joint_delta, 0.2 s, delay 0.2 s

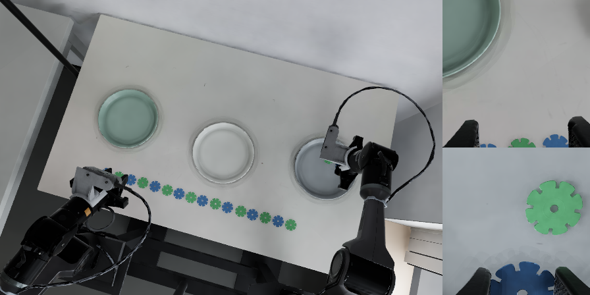R joints -6 121 -89 2 64 -92, 414 -321 56, 0 0 -100, 100 -6 0, 31. L joints -17 37 -25 -1 34 -15, 204 238 166, 66 -15 -74, -6 -99 14, 43. Camera 224 -37 986, 15 6 -99, 29 -96 -1

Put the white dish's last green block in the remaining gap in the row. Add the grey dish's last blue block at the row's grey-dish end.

R500500500500500500493 L591344651543378572501
